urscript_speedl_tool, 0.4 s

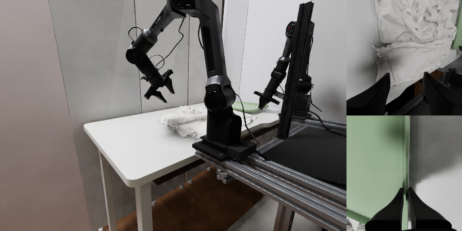R 574 245 1078, -23 95 22, 58 32 -75, 8. L -24 116 742, 51 78 37, 62 -63 47, 50. Camera 279, 0 27 96, 100 0 0

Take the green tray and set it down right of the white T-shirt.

speedl(in_tool([0.000, 0.002, 0.002, 0.01, -0.01, -0.01]), a=5) # right
rq_move(255) # right
speedl(in_tool([0.000, 0.000, 0.000, 0.00, 0.00, 0.00]), a=5) # left
rq_move(127) # left
